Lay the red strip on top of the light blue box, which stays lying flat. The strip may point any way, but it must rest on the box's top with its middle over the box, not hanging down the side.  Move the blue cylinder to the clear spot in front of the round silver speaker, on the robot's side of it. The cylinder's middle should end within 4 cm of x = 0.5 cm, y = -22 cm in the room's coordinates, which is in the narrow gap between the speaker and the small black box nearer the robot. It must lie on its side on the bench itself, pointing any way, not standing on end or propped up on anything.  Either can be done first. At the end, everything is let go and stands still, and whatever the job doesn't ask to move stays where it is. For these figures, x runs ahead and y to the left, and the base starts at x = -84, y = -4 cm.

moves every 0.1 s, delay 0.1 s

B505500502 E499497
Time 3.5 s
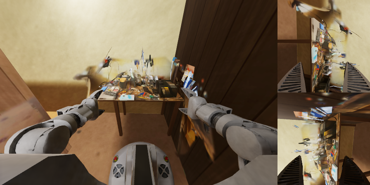C531 R566576360498531595499595469119e544591208 L443581360500533595500405533119e446592204 E500530

B510500501
B515499501
B519499501
B521499500
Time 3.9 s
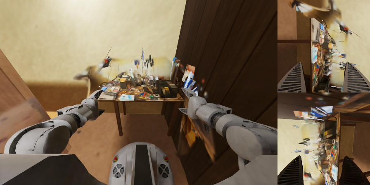C530 R567572363497531595500595469119e547587210 L445577361498533595499405533119e450588205 E500530

B522499500
B522498500
B522498500
B522498500
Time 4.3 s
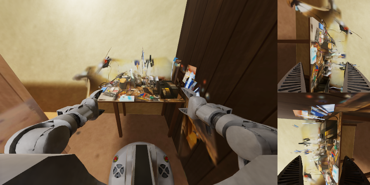C530 R564577360497531595499595469119e544592207 L442582358499532595499405532119e446593202 E500530

B522498500
B522497500
B522497500
B522497500
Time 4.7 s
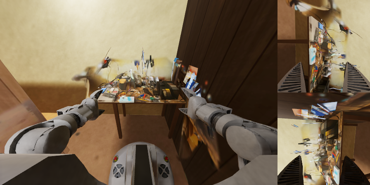C531 R567575363496531595500595469119e548590210 L444580360498533595499405532119e450591204 E500530

B522497500
B522497500
B522497500
B521497500
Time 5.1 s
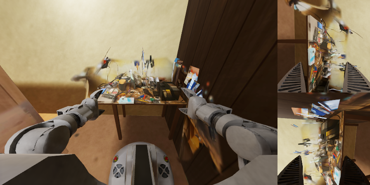C530 R564572359498531595499595469119e542588206 L441577358499533595500405533119e444588202 E500530

B521497500
B521497500
B522497500
B522497500
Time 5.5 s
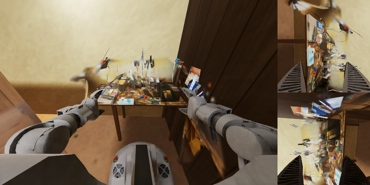C530 R566572363497531595499595469119e545588210 L443577361499533595499405533119e447588205 E500530

B522497500
B522497500
B522497501
B522497501
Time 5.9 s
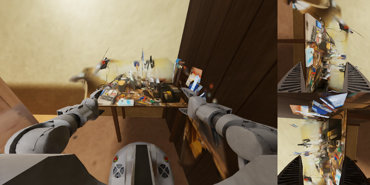C530 R567577359498531595499595469119e544592206 L444582359500533595500405533119e447593203 E500530

B522497500
B522497500
B522497500
B522497500
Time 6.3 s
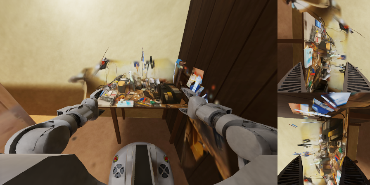C530 R568573363496531595500595469119e548589210 L445578360498533595499405533119e451589204 E500530

B522497500
B521497500
B521497500
B521497500
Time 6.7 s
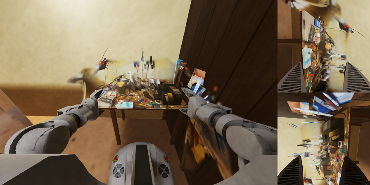C530 R566575366496531595500595469119e547591213 L443580363498533595499405533119e449591207 E500530

B522497500
B522497500
B522497500
B522497500
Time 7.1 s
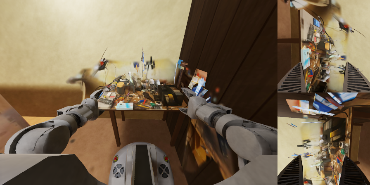C531 R566575362499531595499595469119e542590209 L444580362501533595500405533119e445591206 E500530

B522497500
B522497500
B522497500
B522497500
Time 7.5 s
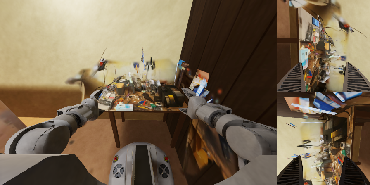C530 R568571362497531595500595469119e548586209 L446576359498533595499405533119e451587203 E500530

B522497500
B522497500
B521497500
B521497500
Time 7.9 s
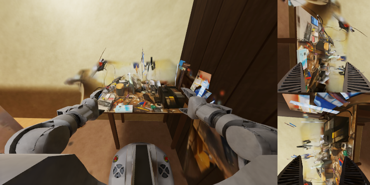C530 R565575362498531595499595469119e543591209 L443580361499533595500405533119e446591205 E500530

B521497500
B522497500
B522497501
B522497501
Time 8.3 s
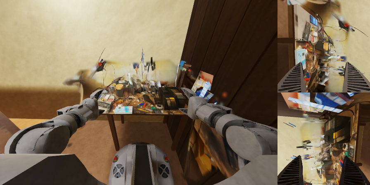C530 R566573358498531595499595469119e545588206 L444578357499533595499405533119e448589201 E500530

B522497500
B522497500
B522497500
B522497500
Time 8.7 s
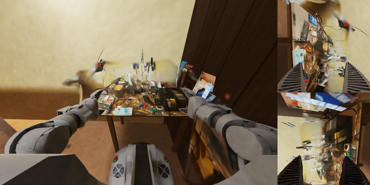C530 R566577363498531595499595469119e544593211 L443582363499533595500405533119e447593207 E500530

B522497500
B522497500
B522496500
B521496500
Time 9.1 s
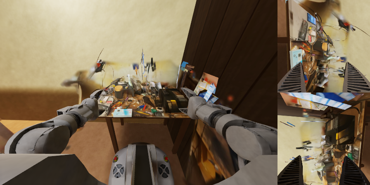C530 R564577360497531595499595469119e544592207 L442582358499533595499405533119e446593202 E500530

B521497500
B521497500
B522497500
B522497500
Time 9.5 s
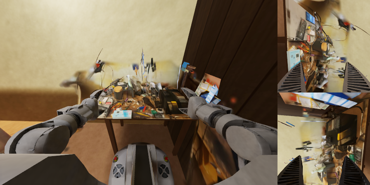C530 R567574365497531595500595469119e547589212 L445579363498533595499405533119e450590207 E500530

B522497500
B522497500
B522497500
B522497500
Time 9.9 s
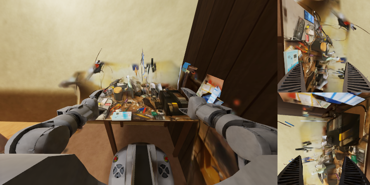C531 R565575363497531595500595469119e545591210 L443580361498533595499405533119e448591205 E500530

B522497500
B522497500
B522497500
B522497500
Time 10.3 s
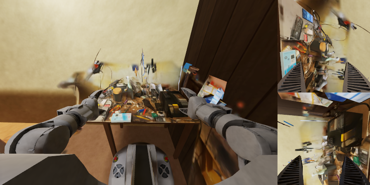C530 R565573360497531595499595469119e543588207 L442578358499533595499405533119e446589202 E500530

B521497500
B521497500
B521497500
B522497501
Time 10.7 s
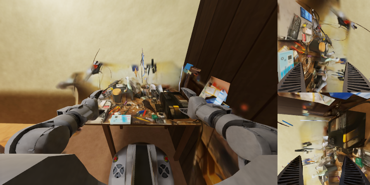C530 R567575362498531595499595469119e545591209 L444580361499533595499405533119e448592205 E500530

B522497501
B522497500
B522497500
B522497500
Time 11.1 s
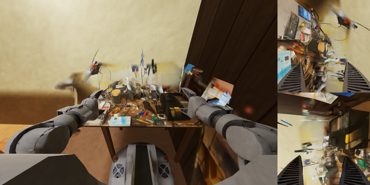C531 R568576357499531595499595469119e545592204 L446581357500533595500405533119e448592201 E500530

B522497500
B522497500
B522497500
B522497500
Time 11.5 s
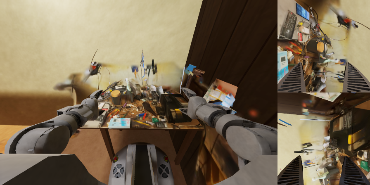C530 R566576363499531595499595469119e543591211 L443581363500533595500405533119e446592207 E500530

B522497500
B521497500
B521497500
B521497500
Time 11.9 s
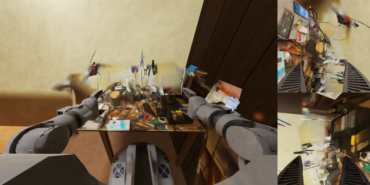C530 R571574359497531595500595469119e551589207 L448579357498533595499405533119e453590201 E500530

B522497500
B522497500
B522497500
B522497500
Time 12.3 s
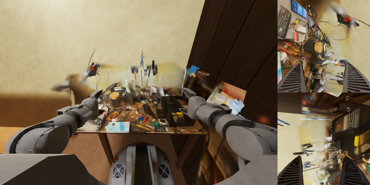C530 R563573367498531595499595469119e541589215 L440578367499533595500405533119e444589211 E500530

B522497500
B522497500
B522497500
B522497500
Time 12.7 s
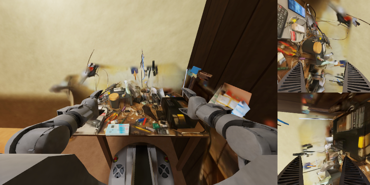C530 R565573364497531595500595469119e545588211 L442578361498533595499405533119e447589205 E500530

B522497500
B521497500
B521497500
B521497500
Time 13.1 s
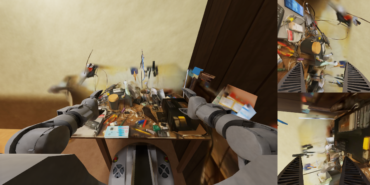C530 R567577360496531595500595469119e548593207 L444582357497533595499405533119e451593201 E500530

B522497500
B522497500
B522497500
B522497500
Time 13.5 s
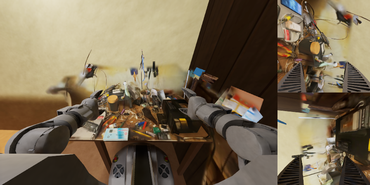C530 R567575362498531595499595469119e545590209 L444580361499533595500405533119e448591205 E500530

B522497500
B522497500
B517497500
B512497500
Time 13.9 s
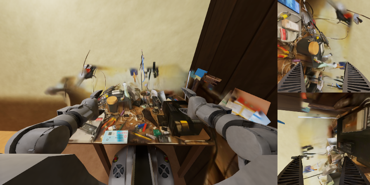C531 R567576361498531595499595469119e545591208 L444581360499533595499405533119e448592203 E500530

B507497500
hold
hold
hold
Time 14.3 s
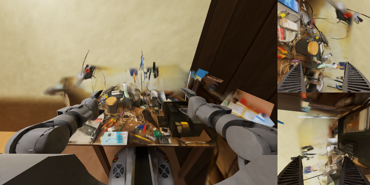C530 R566575360497531595500595469119e546591207 L444580358498533595499405533119e448592203 E500530

hold
L504502504498502503460
L507504508496503505460
L512504513495505508460e455511532
L515507516497507510460e393489538
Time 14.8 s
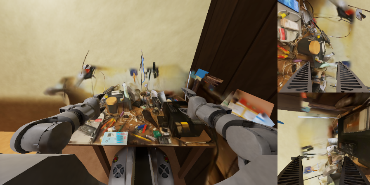C530 R566575360497531595500595469119e546591207 L447582361500538593505407538065e437591210 E500530

L508503511498505508465e376464540
L504501504496503505488e383444548
L509507508493507510500e371387597
L510506507494505510500e400376609
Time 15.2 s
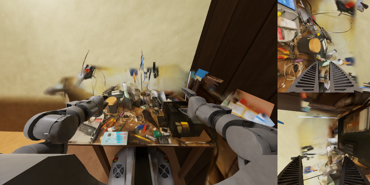C530 R566575360497531595500595469119e546591207 L450584364503541591513409540030e402577229 E500530

L512510513491507515500e431364621
L512513518489510520500e459369612
L503511523489511525500e480384590
L494505527491513526500e492404565
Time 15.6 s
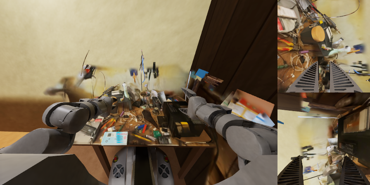C530 R566575360497531595500595469119e546591207 L463592366511554584530418548030e383549257 E500530

L487496524495506521500e497428544
L491495525495510518500e500440536
L492490521498506513500e502450532
L493483519500501511500e503458530
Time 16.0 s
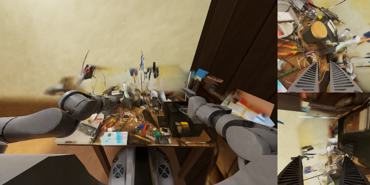C530 R566575360497531595500595469119e546591207 L463598368510563577549429551030e382532273 E500530

L503486518498505513500e510449540
L512489520496511517500e525430559
L519494519494516522500e532422560
L520500516493521526500e537418557
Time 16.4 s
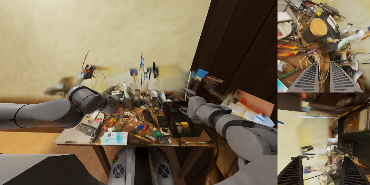C530 R566575360497531595500595469119e546591207 L468600370511569572556436552030e386521285 E500530

L520503514493524528500e540420550
L518503513493525528500e542427542
L520500511495523523500e540441532
L526499506496520516500
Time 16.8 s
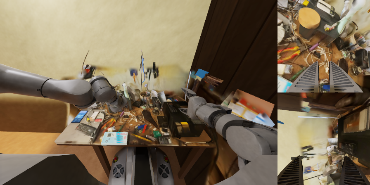C530 R566575360497531595500595469119e546591207 L475605372507580559586464538030e398503300 E500530

L526512493494518513500
L524516489493518512500
L523519484492518512500e537477517
L523518483493518511500e542475517
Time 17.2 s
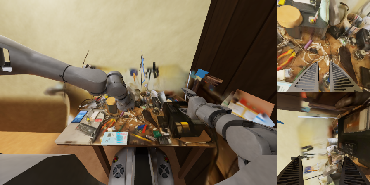C530 R566575360497531595500595469119e546591207 L485612368506588548597483518030e411493308 E500530

L525515483494518511500
L524518480494518511500
L523519476494518510500
L520520473493517509500e544487509
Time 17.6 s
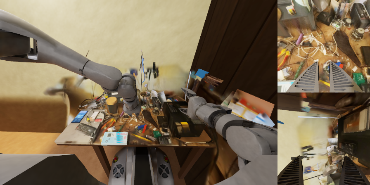C530 R566575360497531595500595469119e546591207 L494619361504592539600498493030e426487314 E500530

L518519474493515508500e545486506
L519513480496515508500
L516513479496513507500
L514514478495511505500
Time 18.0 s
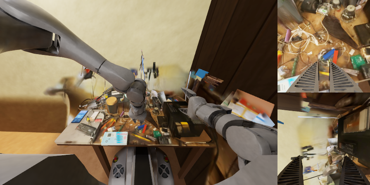C530 R566575360497531595500595469119e546591207 L501625352501595532596508473030e440484316 E500530

L510512480496509504500e526497500
L510510482497508504500e526495498
L508506488498507503500
L507505490498505502500
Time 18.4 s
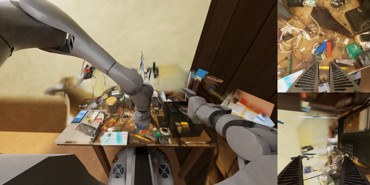C530 R566575360497531595500595469119e546591207 L504629346499596527592511463030e448484317 E500530

L504503493
L502502495e506497498
L501501497e505497498
hold
